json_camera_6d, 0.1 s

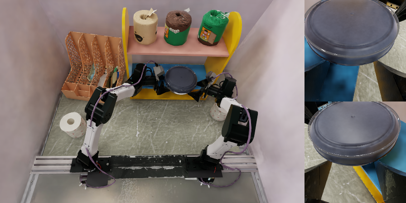R 245 -79 983, -84 -40 37, 55 -67 50, 90. L 86 -108 996, 96 -8 28, 22 83 -52, 90. Camera 944, 4 -52 -85
{"right": {"position": [0.245, -0.079, 0.983], "rotation": [-0.049, -0.620, -0.783, 0.547, -0.673, 0.499], "gripper": 0.090}, "left": {"position": [0.086, -0.108, 0.996], "rotation": [0.189, -0.556, -0.809, 0.217, 0.828, -0.518], "gripper": 0.090}}

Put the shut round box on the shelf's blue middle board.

{"right": {"position": [0.232, -0.074, 0.982], "rotation": [-0.051, -0.585, -0.809, 0.488, -0.721, 0.491], "gripper": 0.090}, "left": {"position": [0.090, -0.099, 0.991], "rotation": [0.175, -0.546, -0.819, 0.175, 0.836, -0.520], "gripper": 0.090}}
